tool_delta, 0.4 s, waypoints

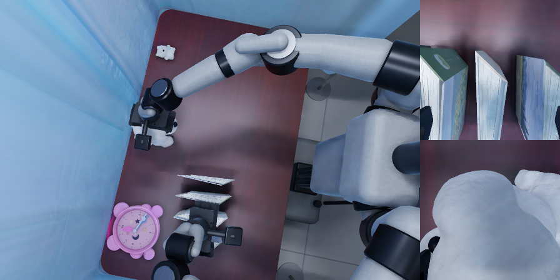R -179 902 180, -1 98 -18, -98 2 18, 85. L 0 828 -121, 34 94 -4, -12 0 -99, 88. Camera 1085, -1 99 15, 100 1 0

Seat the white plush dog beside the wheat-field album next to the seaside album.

R500498492501500501459 L500500500501500499501
